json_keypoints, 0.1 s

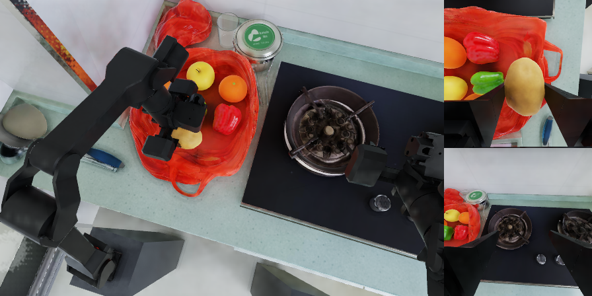R 355 -255 274, 75 2 -66, 3 -100 1, 86. L 341 159 119, -3 -24 -97, -100 3 3, 54. Camera 138 -3 752, 29 9 -95, 27 -96 -1
{"right": {"points": [264.5, -257.1, 353.2, 353.0, -201.9, 273.7, 356.3, -307.9, 274.4]}, "left": {"points": [344.8, 187.0, 235.6, 303.6, 159.7, 120.1, 377.9, 157.4, 118.1]}}

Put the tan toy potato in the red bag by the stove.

{"right": {"points": [264.6, -257.2, 353.3, 353.0, -201.9, 273.7, 356.4, -307.9, 274.5]}, "left": {"points": [367.8, 234.9, 215.9, 345.8, 207.6, 100.0, 379.0, 204.5, 99.2]}}
